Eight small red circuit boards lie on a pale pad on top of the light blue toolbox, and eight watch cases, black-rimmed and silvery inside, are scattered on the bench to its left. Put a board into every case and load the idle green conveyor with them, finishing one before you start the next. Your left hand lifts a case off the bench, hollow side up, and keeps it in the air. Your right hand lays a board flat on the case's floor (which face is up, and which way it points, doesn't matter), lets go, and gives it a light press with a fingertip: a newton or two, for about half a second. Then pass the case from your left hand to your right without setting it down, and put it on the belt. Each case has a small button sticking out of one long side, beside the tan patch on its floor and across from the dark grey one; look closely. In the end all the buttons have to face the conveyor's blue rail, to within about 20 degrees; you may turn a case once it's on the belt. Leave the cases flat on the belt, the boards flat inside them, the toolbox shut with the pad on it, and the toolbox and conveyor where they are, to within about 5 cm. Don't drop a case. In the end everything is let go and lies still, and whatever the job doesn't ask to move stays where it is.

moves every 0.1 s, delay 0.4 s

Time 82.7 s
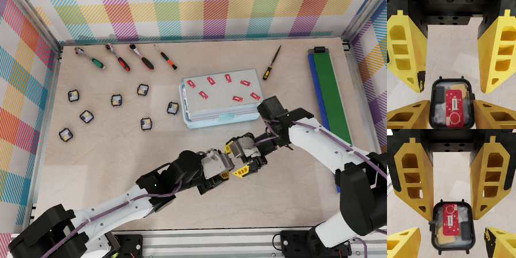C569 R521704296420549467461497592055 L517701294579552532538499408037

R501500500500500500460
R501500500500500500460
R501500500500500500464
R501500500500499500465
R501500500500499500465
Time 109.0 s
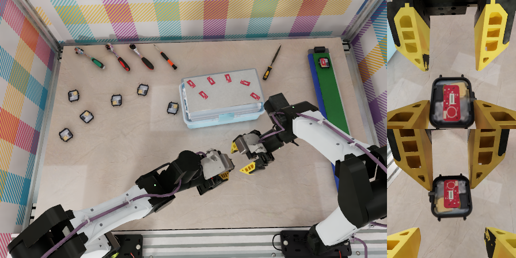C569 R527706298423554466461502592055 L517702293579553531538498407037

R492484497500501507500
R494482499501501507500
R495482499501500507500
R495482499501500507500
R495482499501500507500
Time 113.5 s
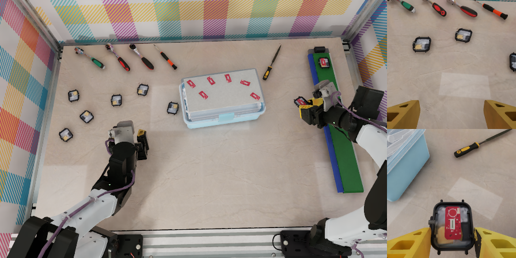C569 R590711348454560565585508553036 L443711324490546588599497512055

R547505543507525494490 L440526517496471500500
R536509533508518494490 L451530511493480500500
R526513523508512494490 L464532500490487500500
R521513518508509494490 L472534494489491500500
R519507516508507494490 L483532489489494500500
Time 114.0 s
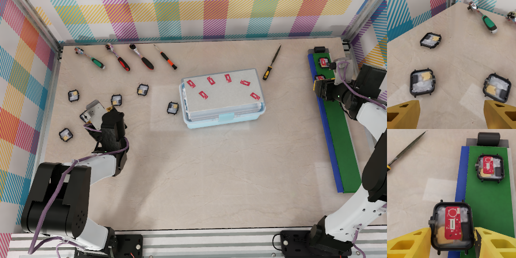C569 R609713369485565575599506515036 L417713341448542575580493560055

R518505514508507494490 L490529487490496500500
R517504512507507494490 L494526487490497500500
R517503511506507494490 L495526487490497500500
R517503510506507494490 L495525487490497500500
R517503510506507494490 L495525487490497500500
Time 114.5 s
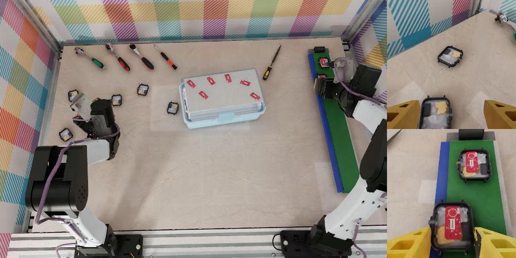C569 R613719372490565575600505508036 L406716346439542568572492569055

R517503510506506495490 L495522488492497500500
R517503510506506495490 L496516490494498500500
R514502509506506495490 L497508493497498500500
R512499507505505496490 L498504495
R509499505504504497490 L499502496
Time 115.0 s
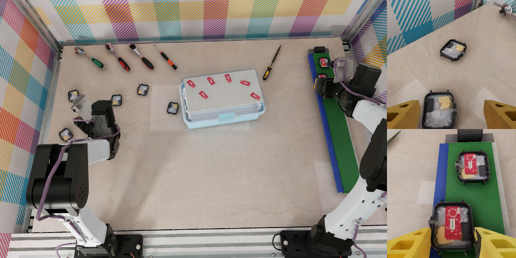C569 R613719373491564576600505508036 L406719345439545565571495570055

R505499503503502498490 L499502497
R503499502 L500502497
R501498501 L500502498
L500502498
L500502498
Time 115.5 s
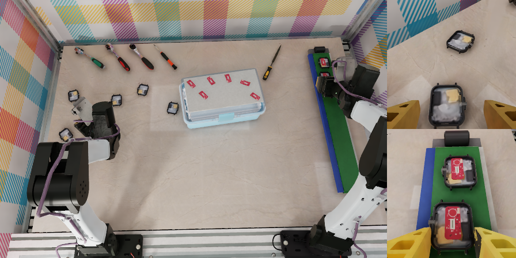C569 R616720375497562579600500503036 L405721344438547563570498571055

hold
hold
hold
hold
hold
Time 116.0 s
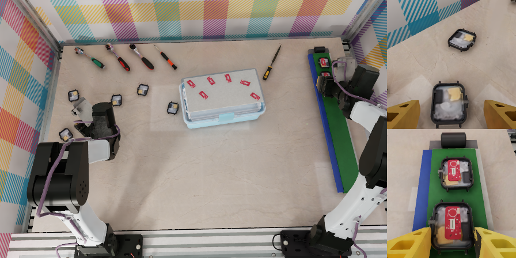C569 R617720375498561579600499502036 L405722343438548562570498571055

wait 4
R499500499499499501514
R499502499498499501510
R498495497497499501509
R497488495495499502500
R485476491493497502500
R474461488492495502500
R453449485491491501500
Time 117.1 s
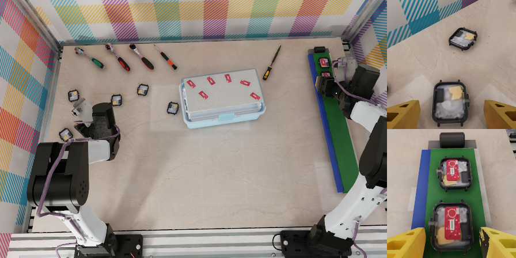C569 R617720375499561579600499502046 L405722343438548562570498571055

R436442483492488500500
R423445481491485499500
R422454477489485498500
R427463474487487497495
R430467471487488496495
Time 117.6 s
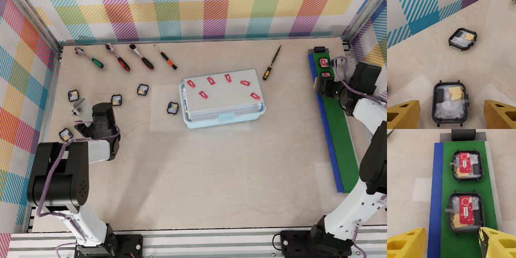C569 R611715371494567574600502506046 L405722343438548562570498571055

R430469470487488495500
R430468469488488494500
R430469470488488494500
R431472469488488493500
R432478468488488492500
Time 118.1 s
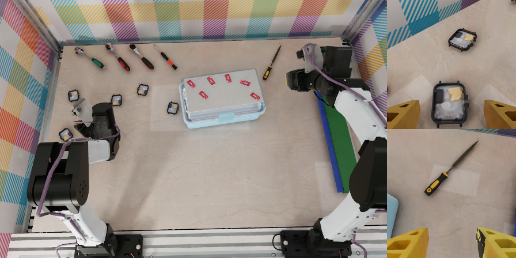C569 R579701367479574564596503528041 L405722343438547562570498571055

R433490468486488491500
R433505467484488489500
R434514467483487488500
R438515468485489488500
R442512471488490488500
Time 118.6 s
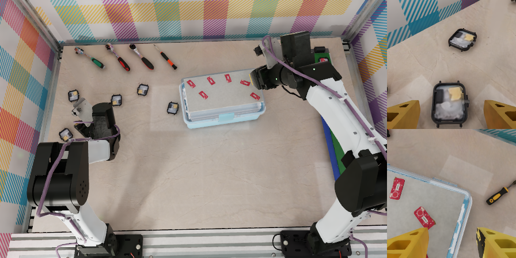C569 R546687361470579554588501548041 L405722343438547562570498571055

R452513477490494490500 L498504501499499499500
R459516481492496491500 L495508502497498499500
R477522485492499492500 L495511502497498499500
R491525489493501492500 L497509504
R501523491494501492500 L499505506499500499500
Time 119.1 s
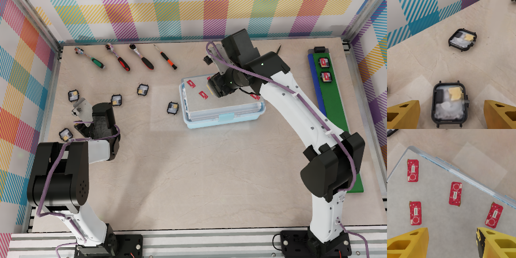C569 R515689355466586539577501564041 L404722343438547562570498571055

R504518493495501493500 L500501507
R505515493496501494500 L500500508
R505515492496501494500 L501502507500500499500
R506516492496501494500 L501502507
R506518491495501494500 L501502505
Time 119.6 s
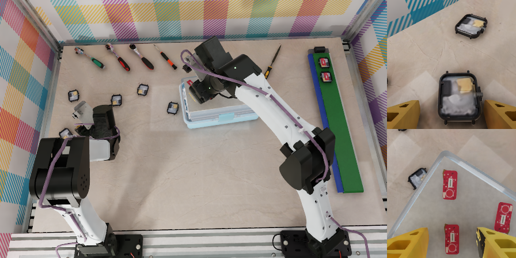C569 R505695352468589534574501567041 L403727342437550559569501572055

R505515492496501494500 L501502504
R504511494497501495500 L502502504
R504510494497500495500 L502502503
R503510494497500495500 L501502504
R504510494497500495500 L502502502
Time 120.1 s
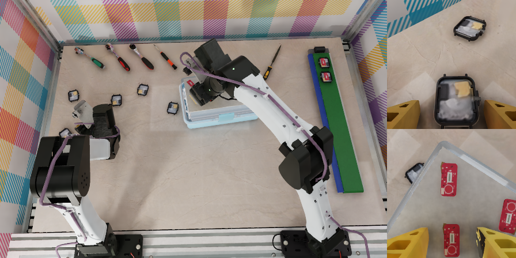C569 R505698352470590532575502567041 L403727343437550559569500573055

R504510494497500495500 L502502501
R503508494497500496500 L502502500
R503506493498500496500 L501502499
R503505493497500497500 L501502499
R502505494497500497500 L501502499
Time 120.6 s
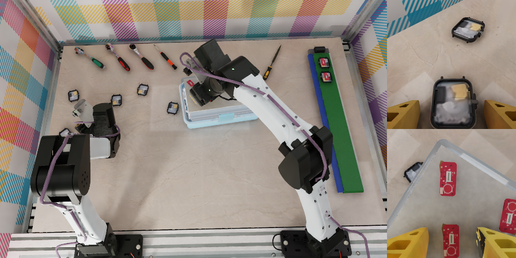C569 R505699352470590532575501566041 L403727344437550559569500573055

R502504495 L501502499
R501504496 L501502499
R501503496 L501502499
R501503496 L501502499
R501503497 L501502499
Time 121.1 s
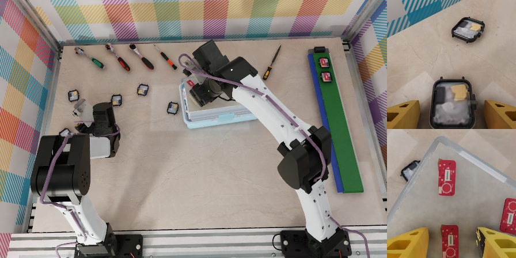C569 R506699352472591532575499566041 L403727344437550559568500573055

R501503497 L501502499
R501503498 L501501499
R501503498 L501501499
R501503498 L501501499
R501503498
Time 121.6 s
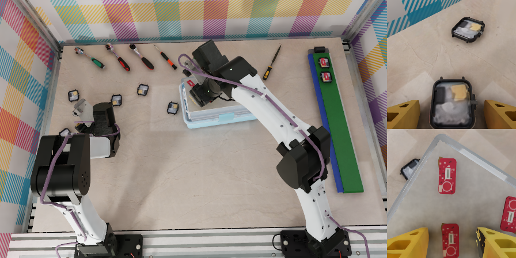C569 R506699351473591532575499566041 L403727344437550559568500573055

R501503498
R501503499
R501503499
R501503499
R501503499
R501503499
R501503498499500500460 L500500499500500500460
R501503499499500500460 L500500499500500500460
R500503499499500500482 L499501498499500500463
R499500499500499501489 L499500498500500500464
R500500499500499500489 L500500498500500500464
R500501499500499500489 L500500498500500500464
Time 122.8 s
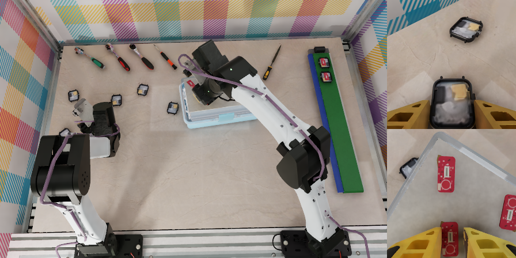C569 R506699351474591531575499566015 L403727344438550560569499573037

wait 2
R500493498500500501490 L501494497498500500490
R501486498501500502490 L501487495496501500490
R502476496501503504490 L510475495497506500490
R502465494502506506490 L518464498501511500490
R505463487498515508490 L539460495505521500490
R507461481495522510490 L558460493509530500490
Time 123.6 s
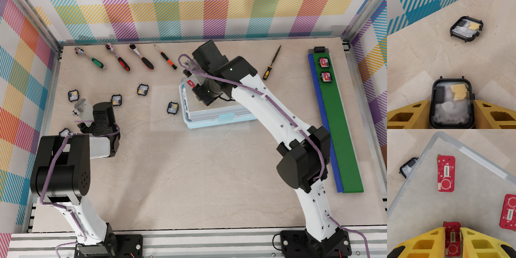C569 R506699351474591531576499566012 L403727343438552559569501572037

R512463472490531513490 L572467487508536500490
R514464466487537515490 L576470486508538500490
R516466463486541515490 L576468487510538499490
R514468463486542515490 L576467487511537498490
R512470463487542514490 L576468485511537498490
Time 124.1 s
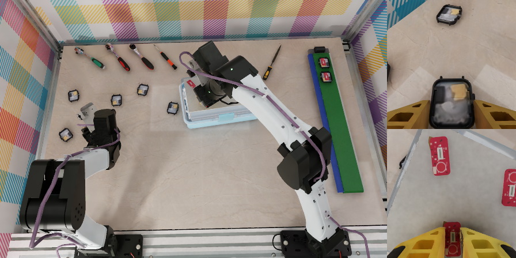C569 R508699346478594526585505553012 L415722334453559566583505556037

R511472462487542513490 L576470483509537497490
R509470465489542513490 L576471480508538497490
R507468468490542514490 L577471479508538497490
R507467469491543514490 L578471477508538496490
R508469469491544513490 L579472476508538496490
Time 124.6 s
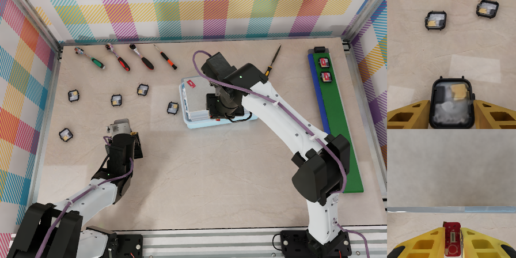C569 R517699328484598510599515502012 L443717322491559580600502509037

R510472468490545511490 L579471475508538495490
R511474467490545509490 L580468475508538494490
R510476469490543508490 L582463476509539493490
R509477471491540507490 L586458479509539491490
R504479477493534508490 L585458481509537490490
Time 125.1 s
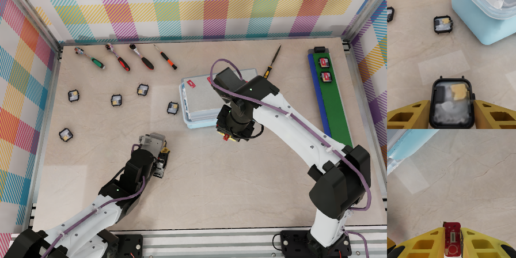C569 R522699312485599496585511448013 L470713310532560574592500461037

R500481481496529509490 L581462480508535491490
R491484486500521509490 L570464483508530491490
R484486491503514510490 L561465488508525491490
R478486496507506510490 L548466495508518490490
R478486500509501511490 L539468500507512490490
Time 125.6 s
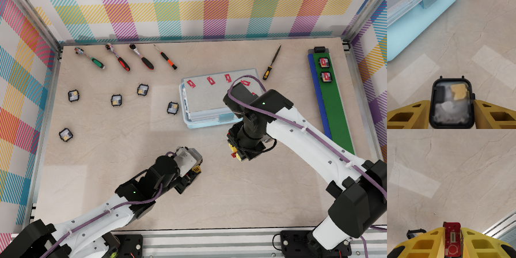C569 R527699298484597485551495414013 L497710298563560549563497422037

R481483506510500512490 L529470504507507491490
R484481510510500512490 L523471506507505491490
R486480512510500512490 L520472507507503491490
R487480511510500512490 L519473508507503491490
R487480511511500512490 L519472509508503491490
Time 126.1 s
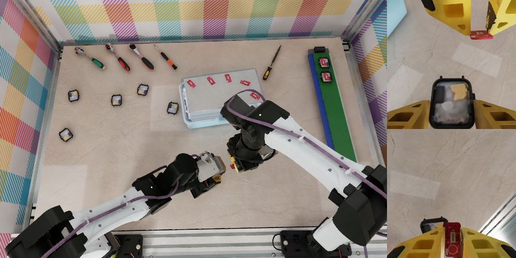C569 R526701290485597479539487409013 L512708292574560531542496409037

R487480512511500512490 L519472509508502491490
R488482510510500511490 L517474508507502491490
R491486508507500508490 L513480506506501492490
R494493506504500505490 L509485505505501494490
R497499504 L506489504504500495490
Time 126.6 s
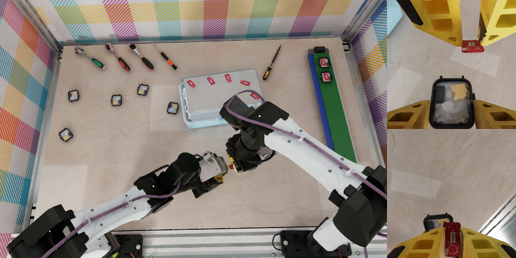C569 R524700291482597481539489408013 L513707292575559530540496408037

R499500502 L504492503502500497490
L502495502
L501498501
hold
hold
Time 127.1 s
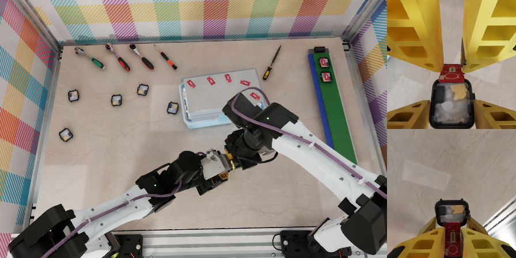C569 R522696293474596488539499408013 L517702293579553532538498408037

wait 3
R499504500
R496507501501501500490
R496510501
R495511501
R495509501
R495507501
